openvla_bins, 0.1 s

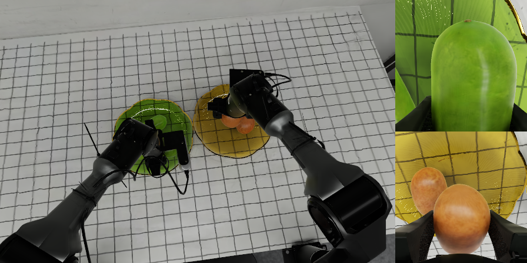R 96 -57 724, -3 10 99, -100 -1 -3, 63. L -111 56 716, 3 21 98, 17 96 -21, 43. Camera 776, 0 -32 -95

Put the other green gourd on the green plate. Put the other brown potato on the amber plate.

124 132 139 128 128 128 145 126 129 135 128 127 127 96
